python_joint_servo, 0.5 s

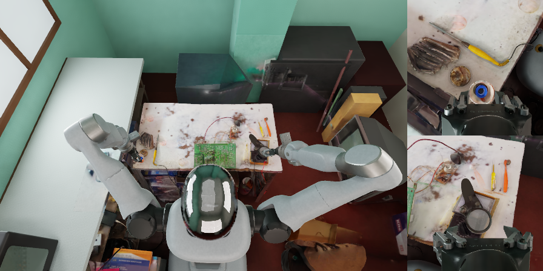R joints -95 -45 21 120 122 -9 5, 435 -341 139, 45 12 -88, 27 -96 0, 91. L joints 115 57 -14 -98 -88 2 28, 408 412 60, 7 -12 -99, -86 -52 0, 49. Camera -138 6 1298, 50 2 -87, 3 -100 -1
right.servo_j([-1.651, -0.787, 0.359, 2.102, 2.133, -0.150, 0.094])
right.gripper.move(0.091)
left.servo_j([2.003, 0.997, -0.250, -1.707, -1.530, 0.035, 0.494])
left.gripper.move(0.049)

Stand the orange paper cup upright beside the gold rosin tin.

left.servo_j([1.994, 0.989, -0.240, -1.732, -1.520, 0.029, 0.472])
left.gripper.move(0.038)
